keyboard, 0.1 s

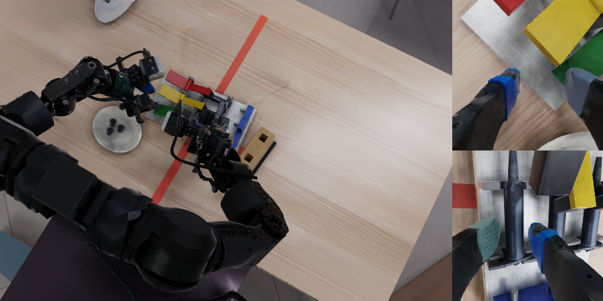R -48 1333 415, -13 88 46, 38 -38 84, 25. L -162 1334 487, 54 84 8, 35 -14 -93, 33. Camera 1370, 0 96 26, 100 0 0

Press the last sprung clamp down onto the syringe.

R> d1 r8 s3
